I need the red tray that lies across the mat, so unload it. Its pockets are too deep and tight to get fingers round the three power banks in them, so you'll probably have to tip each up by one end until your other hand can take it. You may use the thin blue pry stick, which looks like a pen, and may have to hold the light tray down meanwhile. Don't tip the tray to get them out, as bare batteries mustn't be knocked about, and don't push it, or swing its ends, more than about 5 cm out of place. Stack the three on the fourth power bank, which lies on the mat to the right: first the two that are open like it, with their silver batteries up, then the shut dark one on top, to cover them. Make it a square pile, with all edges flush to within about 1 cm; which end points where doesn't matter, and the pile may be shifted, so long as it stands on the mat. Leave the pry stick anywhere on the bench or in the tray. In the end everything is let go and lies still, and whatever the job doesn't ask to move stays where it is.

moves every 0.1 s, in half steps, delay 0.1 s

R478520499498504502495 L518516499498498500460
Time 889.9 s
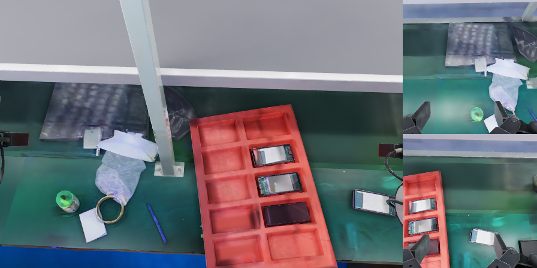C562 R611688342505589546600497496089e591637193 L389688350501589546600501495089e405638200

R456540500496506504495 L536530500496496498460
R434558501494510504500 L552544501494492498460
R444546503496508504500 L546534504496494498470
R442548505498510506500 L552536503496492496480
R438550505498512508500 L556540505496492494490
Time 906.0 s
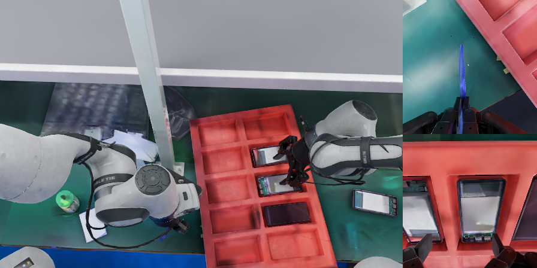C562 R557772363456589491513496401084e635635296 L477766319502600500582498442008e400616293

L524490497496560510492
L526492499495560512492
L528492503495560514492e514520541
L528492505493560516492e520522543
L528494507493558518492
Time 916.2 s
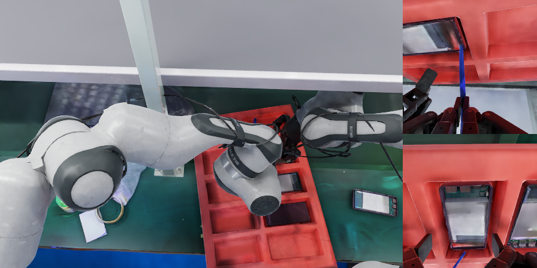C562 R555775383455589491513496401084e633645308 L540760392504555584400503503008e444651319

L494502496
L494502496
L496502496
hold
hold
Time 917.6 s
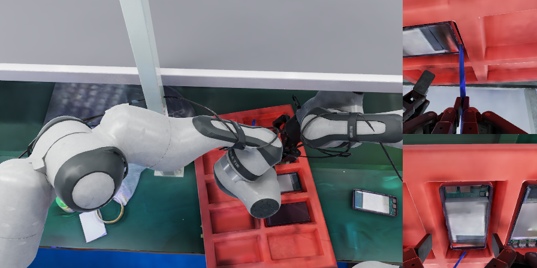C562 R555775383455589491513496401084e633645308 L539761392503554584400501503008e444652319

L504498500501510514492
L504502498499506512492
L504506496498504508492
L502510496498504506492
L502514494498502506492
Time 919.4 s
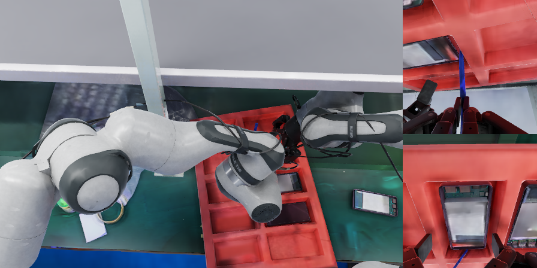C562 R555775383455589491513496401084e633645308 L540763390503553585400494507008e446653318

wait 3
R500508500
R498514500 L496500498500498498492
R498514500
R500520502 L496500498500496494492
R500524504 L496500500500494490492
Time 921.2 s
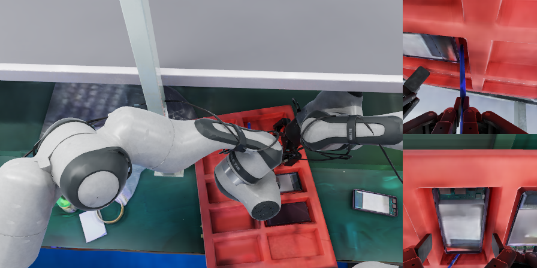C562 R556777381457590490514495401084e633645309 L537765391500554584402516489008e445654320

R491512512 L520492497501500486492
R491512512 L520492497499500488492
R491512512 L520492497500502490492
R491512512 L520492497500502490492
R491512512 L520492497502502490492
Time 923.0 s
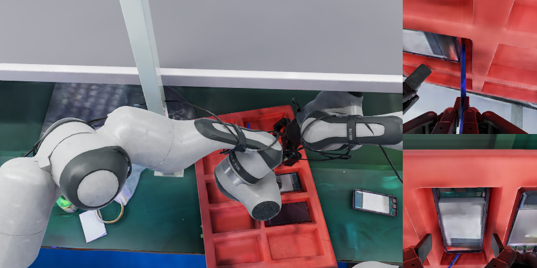C562 R556777381457590490514495401084e633645309 L537765391500554584403520487008e445654320

R491512512 L520436497502510506492
R491512512 L522426497502512506492
R491512512 L522422497502510506492
R491512512 L520428497502508504492
R491512512 L518436497502506502492
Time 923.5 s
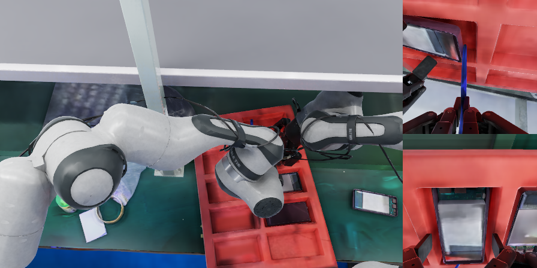C562 R556777381457590490514495401084e633645309 L539759391501554584402516490008e443652320

R491512512 L516452495
R491512512 L514466495500504498492
R491508510 L510476496
R492504508 L510484496500502496491
R492502506502502504493 L508488496
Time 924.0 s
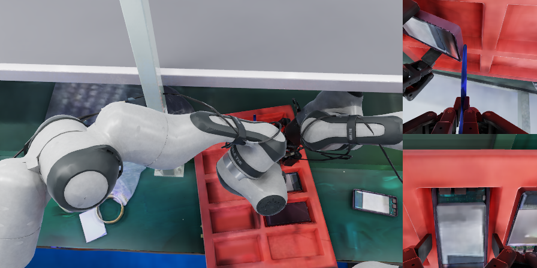C562 R556777381457590490514495401084e633645309 L540754392501553585402516491008e443649318

R494498504502502504493 L508490496498500494491
R496496502502500504479 L508490496498500494491
R496496494500500504485 L508490496498500494491
R496494494500500502469 L508490494498502498491
R498498492498500502479 L511490487498506504492
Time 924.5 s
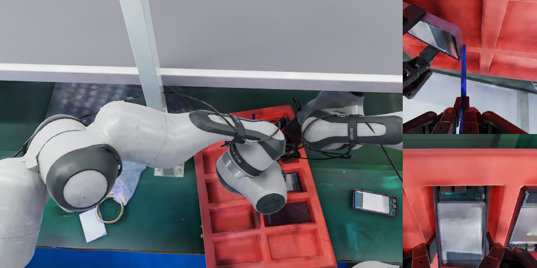C562 R556776383456589491514497401065e633645308 L540753393501553585402517490008e442649318

R496496492498500502479 L511488485499514516492
R494494492498500502479 L511486485499522528492
R492484492 L509486486500526534492
R490476492 L505486486502526538492
R490466492 L496490490501518530492
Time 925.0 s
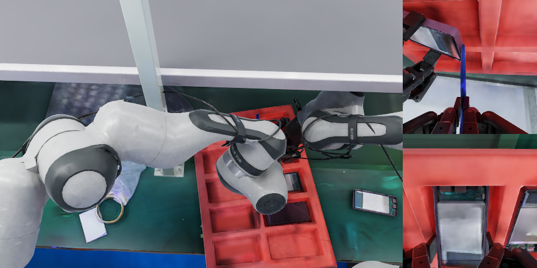C562 R556776382456589491514497401065e633645308 L542752391504554584400509499008e442649318

R490460492 L488492497501510524492
R492456492 L482496499501506518492
R492456492 L480500499501504516492
R492454490 L478506499499502514492
R490454491 L476508499499502514492
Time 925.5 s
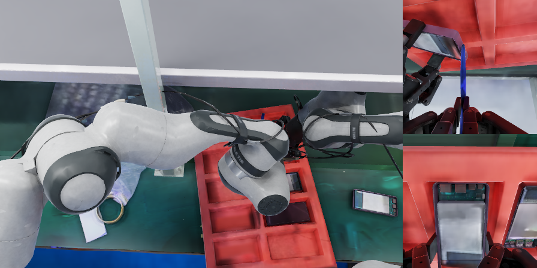C562 R556774383456589492514498401065e634644307 L544749390505553585400501506008e443648317

R490454491 L476510497499502514492
R488458491 L476512497499500514492
R490464492 L476512499498500510492
R490470492 L478510499498500510492
R490472492496504502490 L478510499498500508492
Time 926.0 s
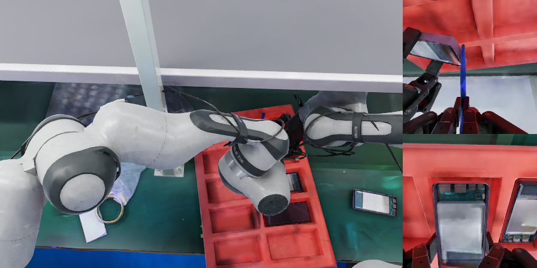C562 R556771383456589492515498401065e634642305 L544750390505553584400499507008e443647317

R494476490496504502490 L480506499500500508492
R496478492496504500490 L484500501e505490488
R500482492 L490494500
R504488496 L494490500
R506494498 L498488500
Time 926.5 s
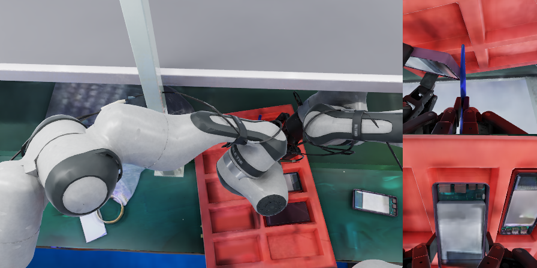C562 R554768382455589491514497401065e633641304 L541752390503554584400495507008e443647316

R504498498 L498494500
hold
L498504500
L500504500
hold
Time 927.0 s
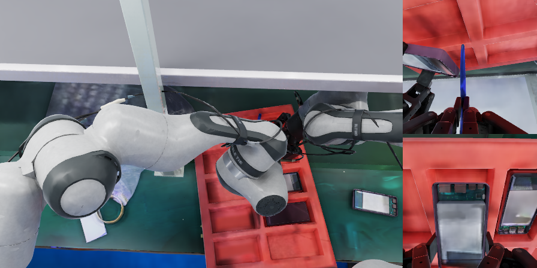C562 R555767381456589491514497401065e633640303 L541750390503553584400495507008e443646315

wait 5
R521502485 L504504494
R544502466 L503504488
R564502449 L503504482500498498492
R579502438502500498490 L504506468
R587502436502502496490 L504508458
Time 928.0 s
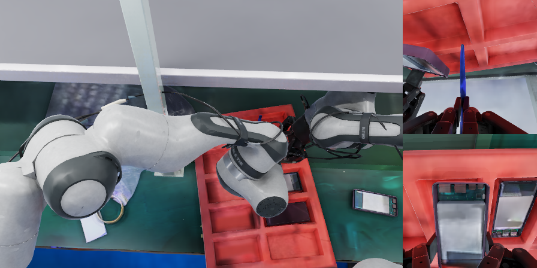C562 R560768377455589490512495401065e636639300 L541751389503554584400495507008e443646315

R585502436504502492490 L504506450502496496492
R583502440505504488490 L501506446502494494492
R583502442507504486490 L497504444504494494492
R584502448509506484490 L495502444504494494492
R586504450509508480490 L493500448504492496492
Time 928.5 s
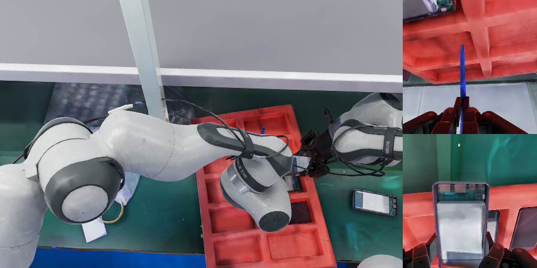C562 R577769365457590491505493400065e639633287 L544754378505555583400497508008e446646313

R590504452509510478490 L494500452504492496492
R590504454509510476490 L494500456504492496492
R592504455509512476490 L492500462504494494492
R594506457509514474490 L490500468504494494492
R592506459509514474490 L491500474504494494492
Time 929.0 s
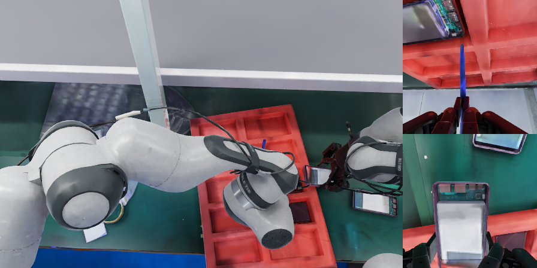C562 R591770356466594495496493400065e635626278 L544756371504556583400499506008e447645311

R592506463509514474490 L491498482506494494492
R592506465509514474490 L491498486506494496492
R589506470507514476490 L492496490506494496492
R567504481507510480490 L494496492506496496492
R557504487507506484490 L496494496504496496492
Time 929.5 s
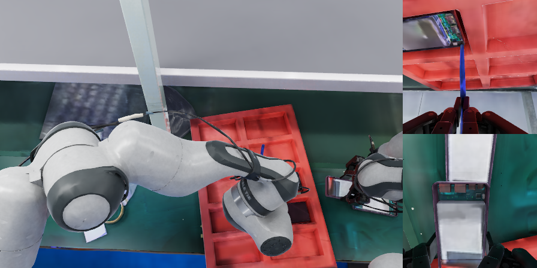C562 R607772347477597499485495401065e628620272 L543758368504556583400501504008e448645310

R550504496507504486490 L496494498504496496492
R548506498507502488490 L496492500506496498492
R544504500508502490490 L496494500506496498492
R538504502508498492490 L498494498
R532502506508496492490 L502496496
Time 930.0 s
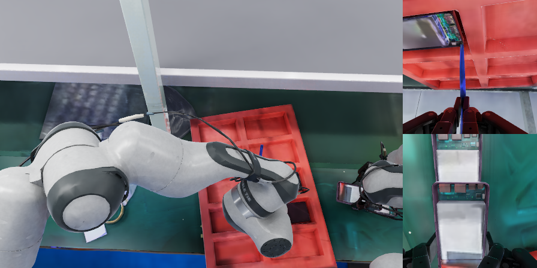C562 R615774343482598500479496402065e624618272 L543758368503555584400501503008e448645310

R528502507508496494490 L502498498
R526502507508494494490
R526502507508494494490
R526502507510494492490 L500502502
R520502509510494494490 L500504502
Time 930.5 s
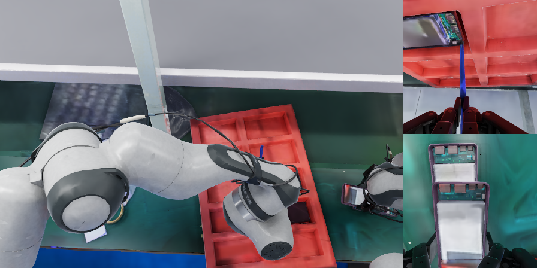C562 R619774342483599500477496403065e625618271 L543757367503553585400502502008e448645310

R515500511508492494490 L500504502
R511498511508492494490 L500504502
R509498514508492494490 L500504502
R509498514508492494490 L500504502
R507498514508492494490 L500504502
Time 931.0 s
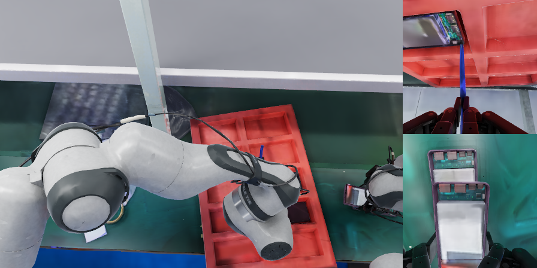C562 R620775342484599501477497403065e625618271 L543757367503553585400502502008e448645310

R504498510506492496490 L500504502
R502498506504494498490 L500504502
R502500504
hold
hold
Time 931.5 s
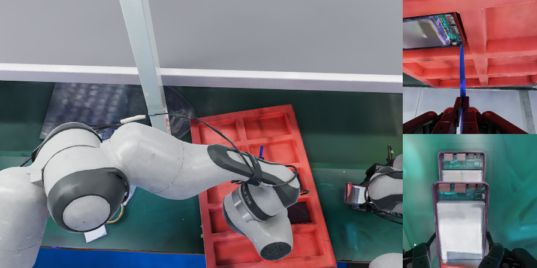C562 R621774343486599503480500402065e624618271 L543757367503553585400502502008e448645310

hold
hold
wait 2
R518502497 L504506500498502500492
R534504494 L506512500
R534504494500502500490 L506514500
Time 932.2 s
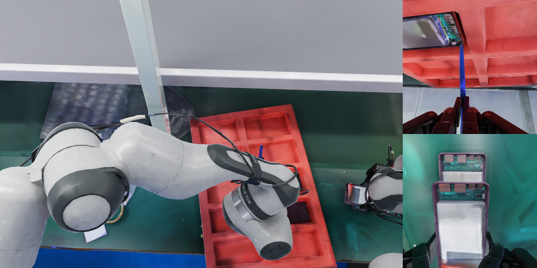C562 R622775343486599503480500402065e625618271 L543758367503553585400502503008e448646310

R536506496 L504514502
R532508498 L504514502
R526510501 L506512502
R516514505 L506510502
R506518508 L506508502
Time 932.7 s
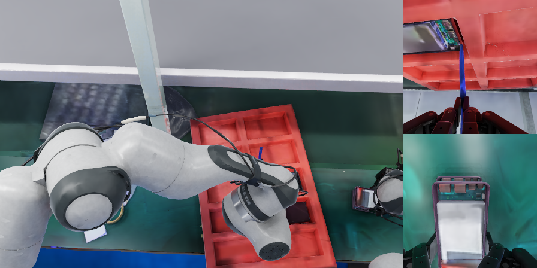C562 R630776340488599503480500402065e626618271 L542760367503554584400501503008e449647311

R498518510 L506506502
R494520510500502506490 L506504502
R492520510500504506490 L506502502
R492518510498504506490 L506502500
R491518510498504506490 L506500500
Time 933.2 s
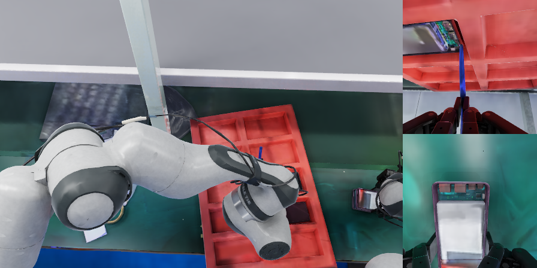C562 R631778340488599503481501402065e628620272 L543760367503554584400502503008e449647311

R491514510500506504490 L504500498
R491510510500506504490
R490508508500506504490
R492506506498506504490
R492506506498506504490
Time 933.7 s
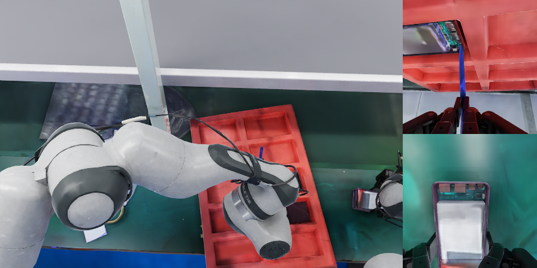C562 R630780341488599503481501402065e630621273 L543761367504554584400502503008e449647311

R492506506498506504490
R492506504498504504490
R494506502
R498504500
hold
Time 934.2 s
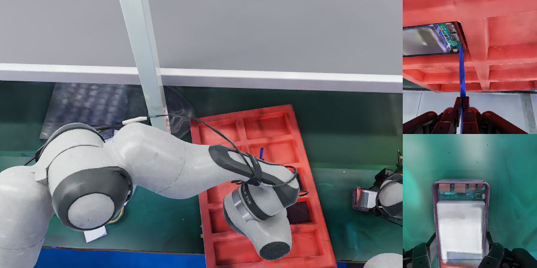C562 R630780342487599504479501402065e631621273 L543761367504554584400502503008e449647311

hold
hold
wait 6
R498502498498500502519 L498500500500504506492
R498502498498500502519 L496500500500506508492
R498492498498500502519 L496500498500508510492
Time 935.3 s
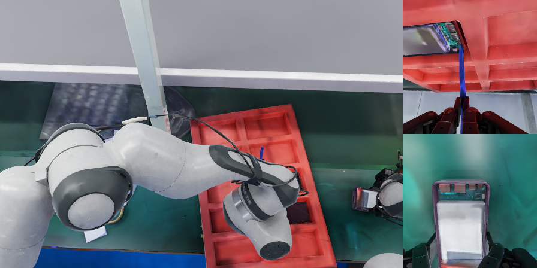C562 R630780342486599503479500402072e631621273 L543761367504554584400500504008e449647311

R498482496498498502512 L496498498500508510492
R478460499 L498500496500506510492
R458444502 L498500496500506508492
R450438498 L500502494500504506492
R439452489496492500500 L498504494
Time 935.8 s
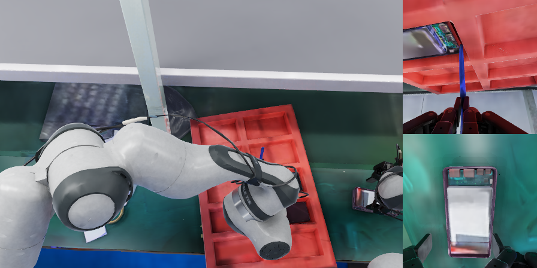C562 R625775346483598505478501402084e630621271 L543761367504554584400496507008e449647311

R433470481494488500500 L498506494
R427486480494486502500 L498508494
R419494486494486506500 L498510494
R415500490494484508500 L498512492
R414502496495484512500 L498514492
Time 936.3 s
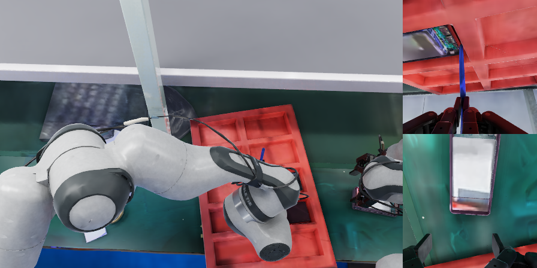C562 R609769348479598503485500401084e626618270 L544761367504554584400495508008e450647310

R406504503495484516500 L498516492
R402504507495484518500 L498516494
R404504511495486518500 L498514494
R405506515495486518500 L498514496
R403508515495486518500 L498512496
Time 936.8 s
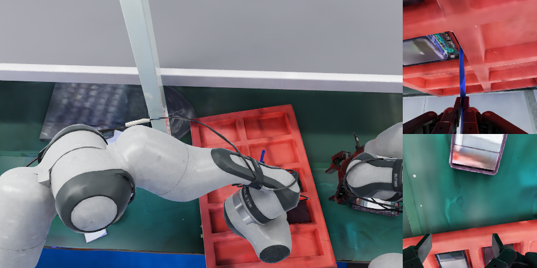C562 R593770350472596499496498400084e628620274 L544762366504554584400494508008e450648310

R405508515495486518500 L498512496500498498492
R405510515495488518500 L498510496
R407510517495488518500 L498510498
R413512516495488518500 L498510498
R434508511497492514500 L498510498
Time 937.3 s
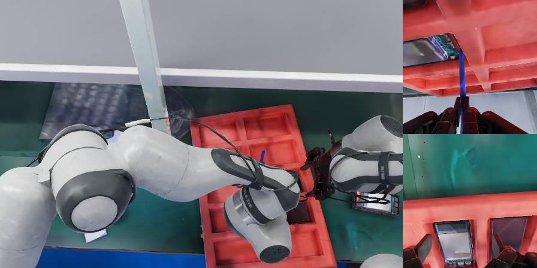C562 R575772354463593495506497400084e633626283 L544763366504554584401494508008e450648310

R446508509496494510500 L498510498
R456508508498496508500 L498508498
R462510508498496504500
R464508508498496504500
R470506507
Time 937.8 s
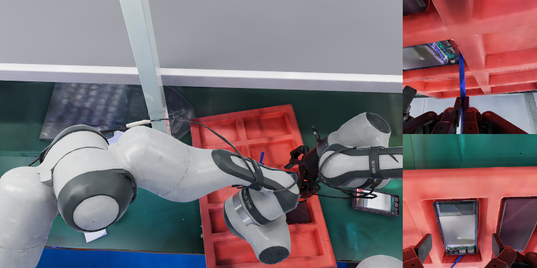C562 R565773355457590492511496401084e635631290 L543764365504554584400495508008e450649311

R476504507
R480504507500500502500
R484504507
R484504507502500502500
R484504505
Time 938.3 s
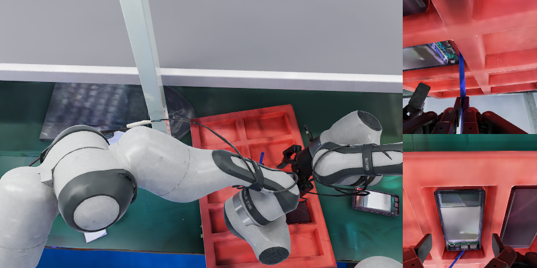C562 R560775356455589490512495401084e635634294 L543764365504554584400496508008e451649311

R488502505
R494500504
R498498506
R502498506
R502498504
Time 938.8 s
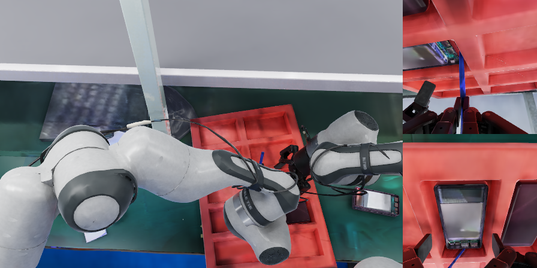C562 R558775356455589490513495401084e635635295 L543764365504554584400495507008e451649311

hold
hold
hold
hold
R502500496
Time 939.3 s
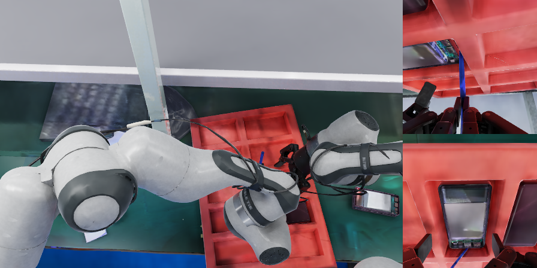C562 R558775358454589491512497401084e635635295 L543764365504554584400495507008e451649311

R502500496
R504500496
R504500498
R504498498
hold
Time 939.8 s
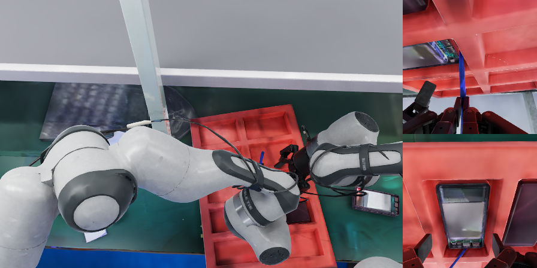C562 R558775357455589491512496401084e635634295 L543764365504554584400495507008e451649311

hold
hold
hold
hold
hold
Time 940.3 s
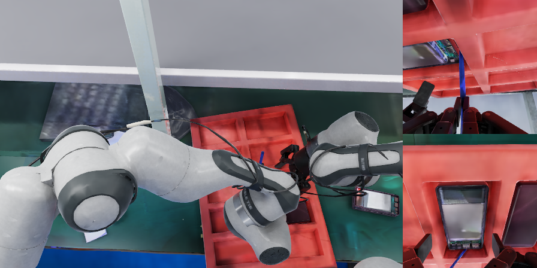C562 R559775357456589491512496401084e634633295 L543764365504554584400495507008e451649311

hold
R498508502 L500502502
R498514504 L500502504
R498516504 L498502504
R498518504 L500502504500498496492
R496520504 L498502506500496494492
R496520506 L500502506499492486492
R496520506 L500504506499488480492
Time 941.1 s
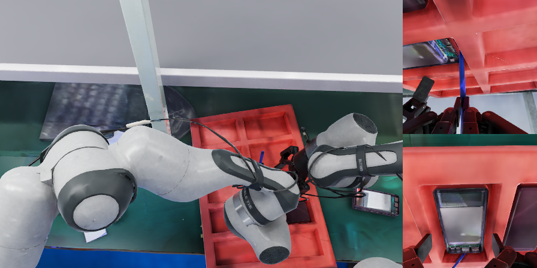C562 R559777356456590492512496401084e633634296 L543764366503554584400496507008e450649311

R496514506 L502504504499484474492
R496512506 L504506500499482470492
R496512506 L506508498498482468492
R496512506 L508510498498482468492
R496512506 L510510496499484470492
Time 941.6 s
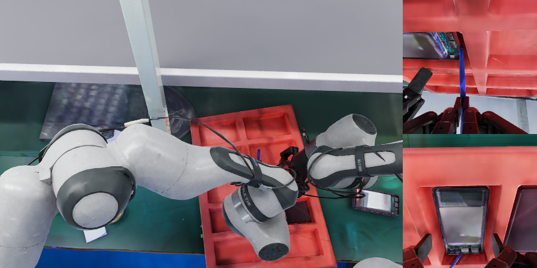C562 R559777356457590492511496401084e633634297 L542764367503554584400509498008e450649312

R496512506 L512510493499486472492
R496512506 L512508493499490480492
R496512506 L514506491499494484492
R496512506 L514506491499496486492
R496512506 L516506491499496488492
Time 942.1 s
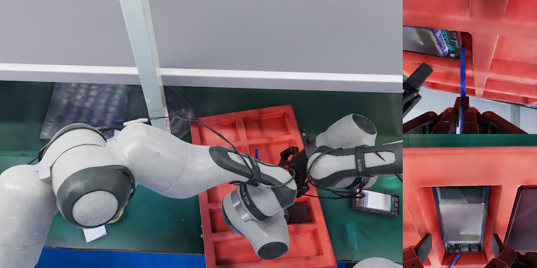C562 R559777356457590492511496401084e633634297 L541764368502554584402517492008e449649312

R496512506 L516504491501496488492
R496512506 L516504491502498490492
R496512506 L518504491500500492492
R496512506 L518504491500500492492
R496512506 L518504491500500492492
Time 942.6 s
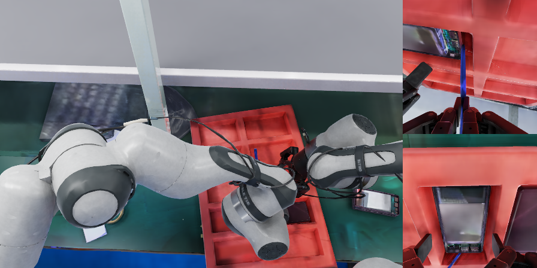C562 R559778356457590492511496401084e633634297 L541764368502554584402519490008e449649312

R496512506 L518504491500500492492
R496512506 L518504491500500492492
R496512506 L518504491500500494492
R496512506 L518504491500502494492
R496512506 L518504491500502494492
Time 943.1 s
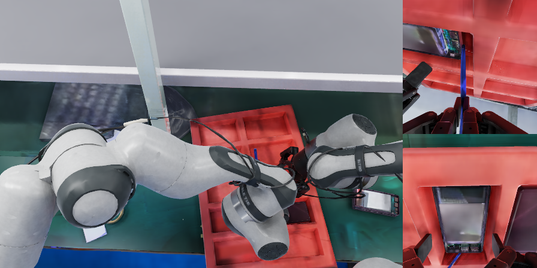C562 R559778356457590492511496401084e633634297 L541764368502554584402520490008e449649312

R496512506 L518504491500502494492
R496512506 L518500491500502494492
R496512506 L518494491500502494492
R496512506 L518484491
R496512506 L518476491500504498492
R496512506 L518460491500506500492
R496512506 L518446495500506504492
R496512506 L520436495500508506492
R496512506 L520428495502508506492
R496512506 L520430495502506502492
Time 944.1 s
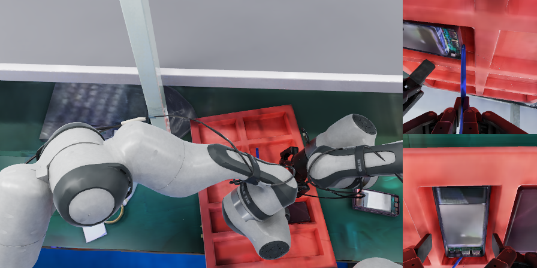C562 R559778356457590492512496401084e633634297 L542762367502555584402517492008e448648312

R496512506 L520436495
R496512506 L516450493
R496512506 L514462493
R496508504 L514472493500500494492
R498506502 L512478493500498494492
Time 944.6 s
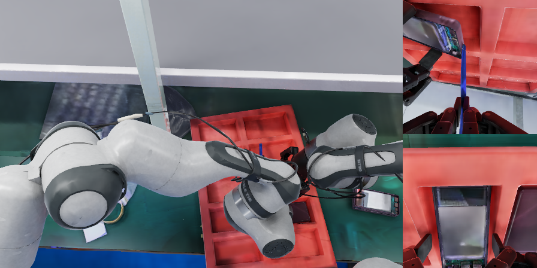C562 R559778356457590492512496401084e633634297 L543756368503554584401515493008e447645311

R498504500498498504492 L512480493500498494492
R500500498498498504492 L512480493500498492492
R500498496498498504479 L512480493500498492492
R501492486496498504485e515502487 L512482493500498492492
R501492486496498504469 L512482491500500496492
